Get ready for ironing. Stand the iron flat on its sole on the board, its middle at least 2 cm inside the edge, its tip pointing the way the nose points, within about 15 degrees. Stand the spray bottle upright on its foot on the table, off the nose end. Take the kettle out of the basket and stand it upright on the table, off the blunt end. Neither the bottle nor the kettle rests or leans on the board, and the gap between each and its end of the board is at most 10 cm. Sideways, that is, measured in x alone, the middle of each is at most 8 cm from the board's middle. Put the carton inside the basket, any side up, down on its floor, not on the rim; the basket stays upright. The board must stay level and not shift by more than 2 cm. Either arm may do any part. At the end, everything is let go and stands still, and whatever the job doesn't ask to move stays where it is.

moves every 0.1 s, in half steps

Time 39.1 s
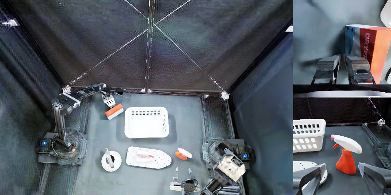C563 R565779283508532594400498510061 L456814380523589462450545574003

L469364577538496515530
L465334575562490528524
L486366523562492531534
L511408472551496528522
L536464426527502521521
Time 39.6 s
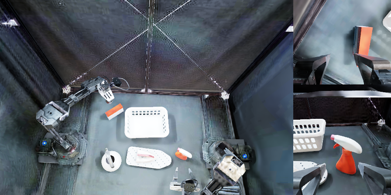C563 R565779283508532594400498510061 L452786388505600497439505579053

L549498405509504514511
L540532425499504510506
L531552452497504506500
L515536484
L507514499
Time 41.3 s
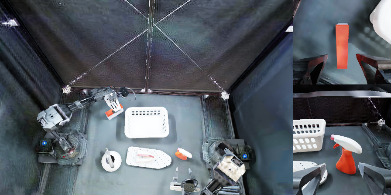C563 R565779283508532594400498510061 L459791376499600498441501581061

L504546501
L499560499
L493562493
L490550493
L491542492
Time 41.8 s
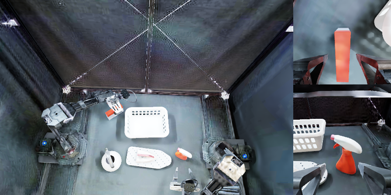C563 R565779283508532594400498510061 L461800377501600500441501581061

L491528492
L491518492
L490512490499500501494
L490510490499500501494
L490508490497500503488
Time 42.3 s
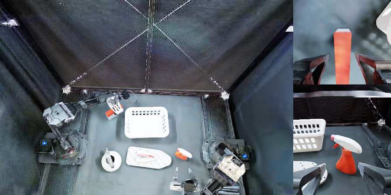C563 R565779283508532594400498510061 L461803377501600500441501581057

L490506490497500503488
L491504492499500501488
L496502496499500501488
L499500499500500500488
L499498499500500500488
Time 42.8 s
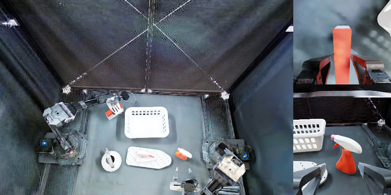C563 R565779283508532594400498510061 L460804376500600499441501581033

L500498500500500500488
L500498500500500500488
L500498500500500500488
L500498503501498499488
L500498503501498499494
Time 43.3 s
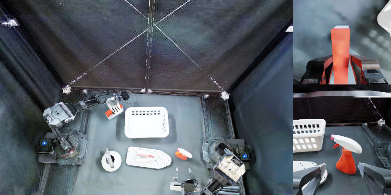C563 R565779283508532594400498510061 L460804376500600499441501581025

L500498500500500500494
L501458501501500499494
L504418504503500497504
L507400507
L509402508
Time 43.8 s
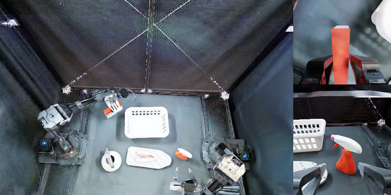C563 R565779283508532594400498510061 L459792376500600499441501580025

L506454506
L504502504500500500500
L504514504
L503514503
L500510500
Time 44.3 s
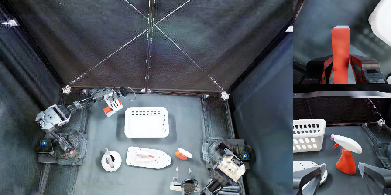C563 R565779283508532594400498510061 L460789376501600500441501580025

L500510500
L500510500
L500510500
L500508500
L500504500
hold
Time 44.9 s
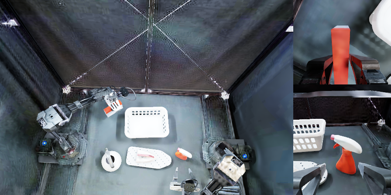C563 R565779283508532594400498510061 L460790376500600499441501580025

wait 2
L507448501501500499500
L513398501503500497500
L544356498506500494500
L569338490507500493500
L606376472506510494500
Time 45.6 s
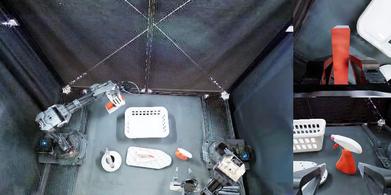C563 R565779283508532594400498510061 L468770375500600500440501580025

L630418462503520497500
L647472451500536500500
L652498442499546501500
L645530441500550500500
L640552438499552499500
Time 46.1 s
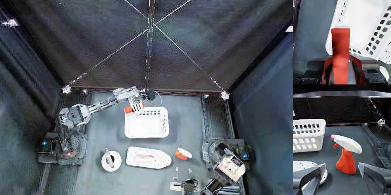C563 R565779283508532594400498510061 L499770364497600498466501594025

L616584443499552499500
L596608448499550499500
L559624460499538499500
L532626470500526497500
L510596484501512496500
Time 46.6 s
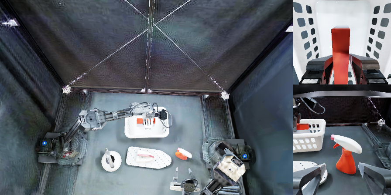C563 R565779283508532594400498510061 L513797353495600498496502600025

L500566494
L501530501
L504512504
L507508504501500496500
L507512504
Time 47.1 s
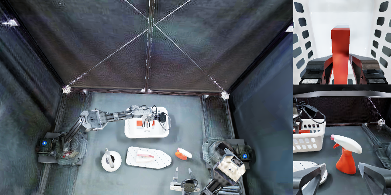C563 R565779283508532594400498510061 L513803353496600498496502600025

L507506504
L509500503
L507500501501500496525
L507500501501502496525
L506496500500502497516
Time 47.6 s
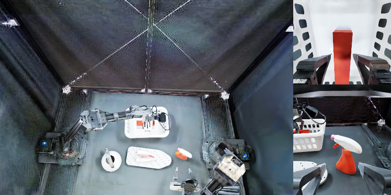C563 R565779283508532594400498510061 L514804354497600499496501600048

L503492500
L503490500
L503488500
L503490500
L503490500
L501492501
L501492501
L504492501
L504492501
L504492501
L503492503
L504492501
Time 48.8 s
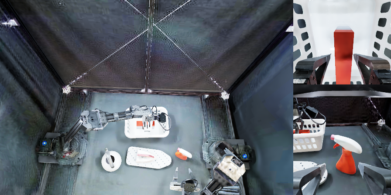C563 R565779283508532594400498510061 L514804353497600498497502600049

L503494503
L503496500
hold
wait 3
R479482499483492492500 L504448501500500497500
R455462498467486482500 L504396501501500496500
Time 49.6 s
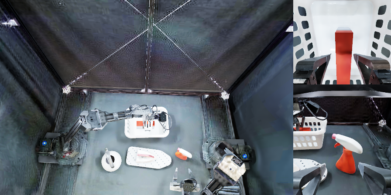C563 R564778282507536593400504506061 L515799354498600499497501600049

R443448500449474469500 L486356494
R441448509439466459500 L466346489
R441450509437456458500 L448360482
R441452509440452461500 L433378476
R442454508445446465500 L450428482
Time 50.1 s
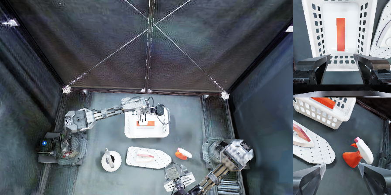C563 R553770283500568573410532470061 L508769351501600500497500600049

R441454509446442469500 L469476489497500506500
R439454508447438476500 L487520496497500509500
R438452509450434482500 L497538500497500509500
R439454508452430489500 L499536499497500509500
R438454509453428496500 L497534500497500509500
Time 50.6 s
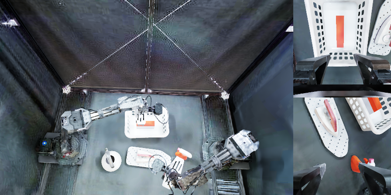C563 R540762284489593536456528415061 L505764351502600500497500600049

R436452510456426505500 L497532500497500509500
R438452512459426510500 L496532499497500509500
R442454508465430516500 L496532499497500509500
R443460509468438519500 L496532499497500509500
R449464509477458514500 L497524500499500507500
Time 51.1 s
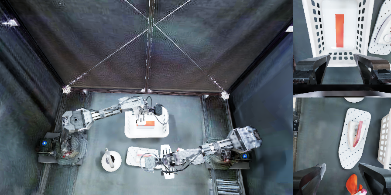C563 R529756286476597501511504401061 L505767350500600499497501600049

R451468510485476510500 L499514499
R470482507492492506500 L499508499
R492498506496500501500 L497504500
R497500503
R497498503
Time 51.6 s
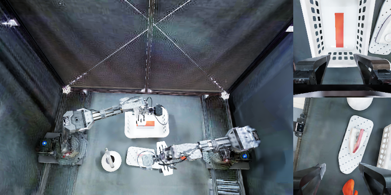C563 R526754287475597495518500402061 L505768350499600499497501600049

R494496503
R494496503
R494496503
R494496503
R494496503
R497496503
R499496501
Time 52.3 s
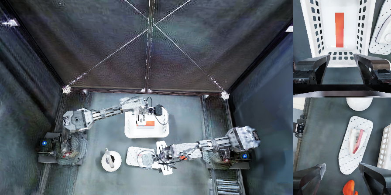C563 R526754287474596495517499401061 L505768351499600499497501600049

hold
hold
hold
hold
hold
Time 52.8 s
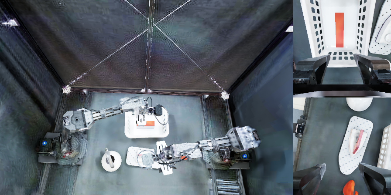C563 R526754287474596495517499401061 L505768351499600499497501600049

hold
hold
hold
hold
hold
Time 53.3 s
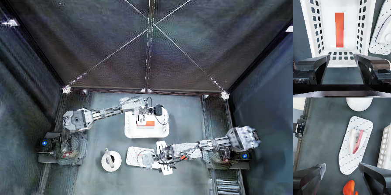C563 R526754287474596495517499401061 L505768351499600499497501600049

done
